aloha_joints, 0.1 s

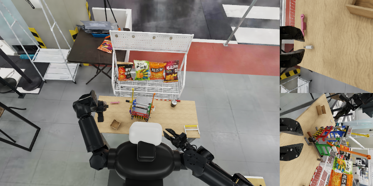R joints -98 -123 153 -143 -33 -3 2, 267 -185 191, 69 59 -42, 65 -76 0, 22. L joints 62 156 2 -98 -19 13 -3, 528 348 72, 46 0 -89, -4 100 -2, 25. Camera -125 42 1408, 52 -1 -85, 2 -100 3
[1.090, 2.717, 0.031, -1.711, -0.340, 0.230, -0.046, 0.27, -1.715, -2.143, 2.669, -2.501, -0.582, -0.061, 0.038, 0.24]

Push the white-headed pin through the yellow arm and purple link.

[1.141, 2.724, 0.038, -1.653, -0.348, 0.241, -0.027, 0.27, -1.715, -2.143, 2.669, -2.501, -0.582, -0.061, 0.038, 0.24]
